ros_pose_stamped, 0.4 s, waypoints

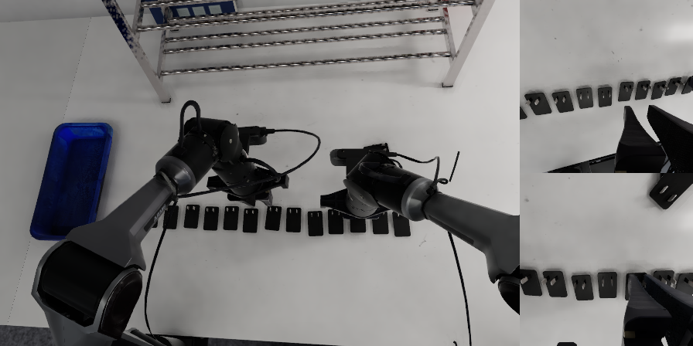R 277 -50 28, 9 1 -100, -1 -100 -1, 14. L 282 132 89, -8 -20 -98, -6 -98 20, 26. Camera 22 20 823, 39 14 -91, 4 -99 -14
right_pose: {position: {x: 0.2774, y: -0.0501, z: 0.0275}, orientation: {x: -0.999, y: 0.005, z: -0.046, w: 0.007}}
right_gripper: {position: 0.0144}
left_pose: {position: {x: 0.2816, y: 0.1320, z: 0.0890}, orientation: {x: 0.994, y: -0.032, z: -0.036, w: 0.101}}
left_gripper: {position: 0.0263}

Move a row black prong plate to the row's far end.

right_pose: {position: {x: 0.2807, y: -0.1300, z: 0.0675}, orientation: {x: -0.999, y: 0.002, z: -0.046, w: 0.006}}
right_gripper: {position: 0.0078}
left_pose: {position: {x: 0.2817, y: 0.1321, z: 0.0889}, orientation: {x: 0.994, y: -0.031, z: -0.032, w: 0.099}}
left_gripper: {position: 0.0272}
